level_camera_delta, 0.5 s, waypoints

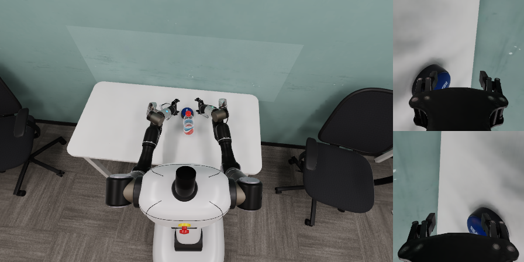R 24 1121 834, -48 56 67, 13 81 -57, 67. L -104 1122 826, 40 55 74, 8 -82 56, 67. Camera 1203, 1 87 50, 100 -2 0

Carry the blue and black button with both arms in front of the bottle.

R498515501500500500500 L501515501500500501500
